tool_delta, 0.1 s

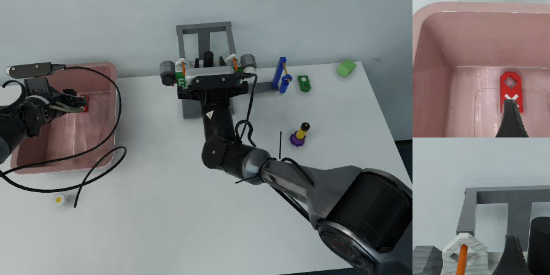R 8 497 426, -9 4 99, 100 -1 10, 45. L -341 586 406, -8 69 72, 99 1 10, 40. Camera 703, 0 89 45, 100 0 0

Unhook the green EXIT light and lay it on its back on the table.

R498499513502499500499 L506500466500498500501
